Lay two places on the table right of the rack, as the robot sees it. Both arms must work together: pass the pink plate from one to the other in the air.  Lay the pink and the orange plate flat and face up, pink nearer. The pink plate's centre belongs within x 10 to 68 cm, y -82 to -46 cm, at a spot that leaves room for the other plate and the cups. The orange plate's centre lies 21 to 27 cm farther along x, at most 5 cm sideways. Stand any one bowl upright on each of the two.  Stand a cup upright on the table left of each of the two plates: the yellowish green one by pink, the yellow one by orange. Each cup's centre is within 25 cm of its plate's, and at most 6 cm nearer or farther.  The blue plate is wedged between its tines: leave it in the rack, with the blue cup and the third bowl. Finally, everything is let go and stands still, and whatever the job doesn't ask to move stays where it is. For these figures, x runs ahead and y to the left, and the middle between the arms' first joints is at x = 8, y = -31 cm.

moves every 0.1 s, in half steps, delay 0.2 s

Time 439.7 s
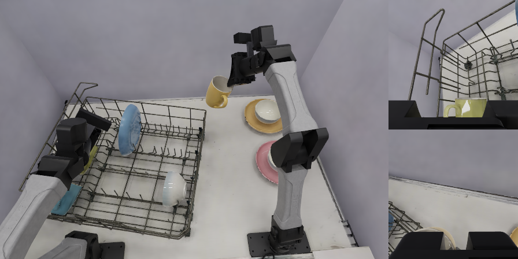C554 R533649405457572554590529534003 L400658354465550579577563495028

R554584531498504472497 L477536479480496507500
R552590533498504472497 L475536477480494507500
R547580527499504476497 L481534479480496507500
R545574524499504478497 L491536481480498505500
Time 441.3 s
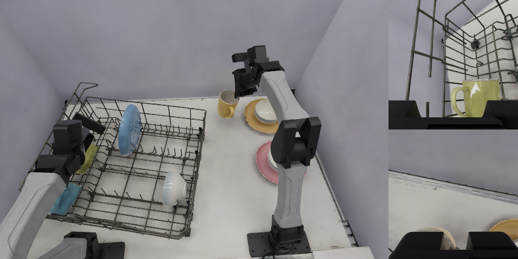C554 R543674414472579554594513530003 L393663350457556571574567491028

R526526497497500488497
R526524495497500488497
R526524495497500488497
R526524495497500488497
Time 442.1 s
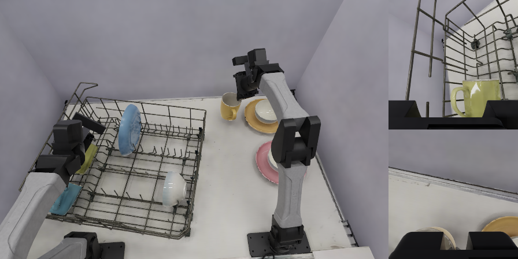C554 R547678414477581553595508529003 L393663350457556571574567492028

hold
R496498498
R496496498
R496496498
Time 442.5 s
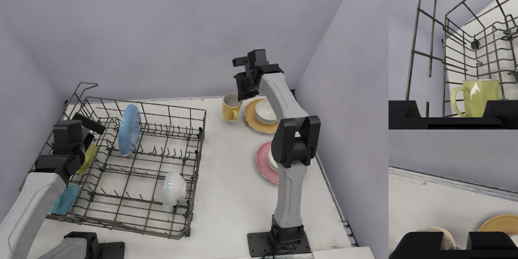C554 R547678414478582553595507529003 L393663350457556571574567492028

R496496498
R498496498
R498496498
R498496500
R498496500
R500496502
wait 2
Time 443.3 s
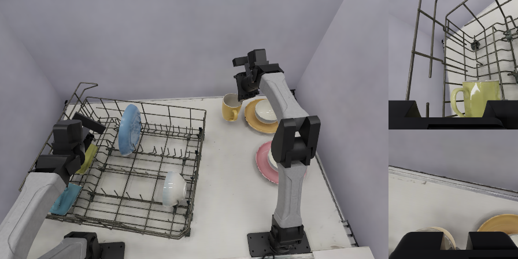C554 R547678414478582553595507529003 L393663350457556571574567492028

hold
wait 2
R498512500 L496506506500500500494
R498524500 L493512514500498500494
R500542500 L487522523
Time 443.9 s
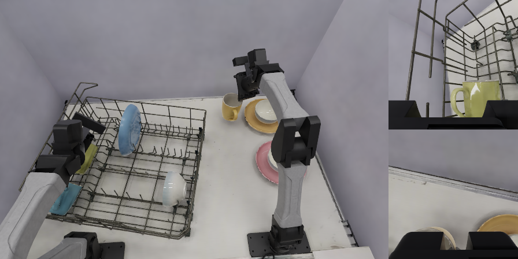C554 R547677414478582553595507529003 L393663350457556571574566492024

R500558500 L486528531
R500544500 L489520523
R498526504 L491512526
R497512512510498503497 L490508528
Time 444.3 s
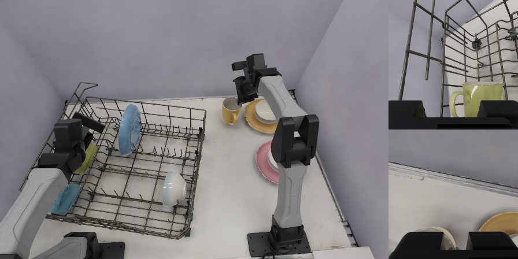C554 R547685413478584550595508529003 L391667353456557569575566493022

R499508512510498503497 L493506522
R500510506506500502497 L493510520
R496508504506498502497 L493510520
R496508504506498502497 L491510520
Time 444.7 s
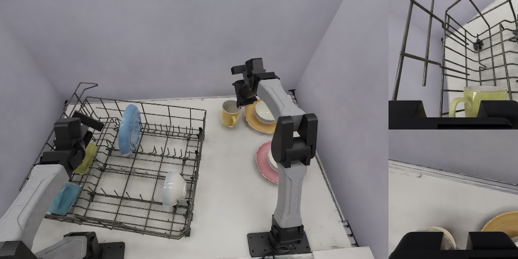C554 R547688414478583551595507529003 L389668356456557570575566494022

R496508500 L493508514
R496502500 L495508514
R496498500 L495508514
R498498500 L493510516
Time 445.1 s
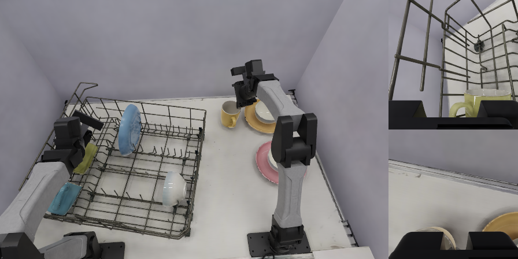C554 R547689414478583552595507529003 L388670358456556570575566494022

R498498500 L493512516
R498494498 L495508512
R498494496 L498504508
R498494494 L500502504
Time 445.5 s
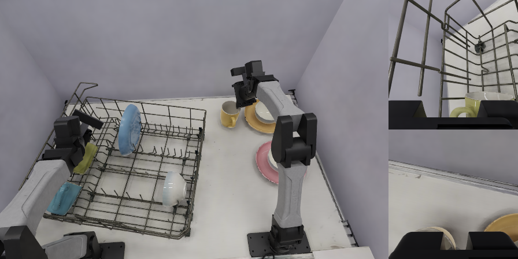C554 R547690415477582553595508529003 L387671360457556570575566494022

R498494496
R500494496
R500494496
R500494496
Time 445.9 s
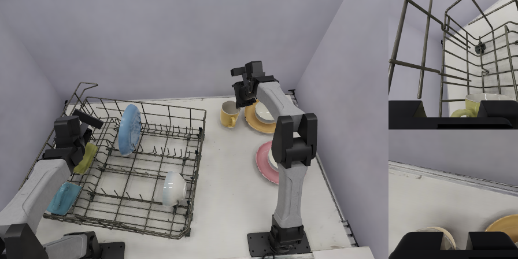C554 R547690414477581553595508530003 L387671360457556571575566494022

R500494496
R500494496
R500494496
R502494498
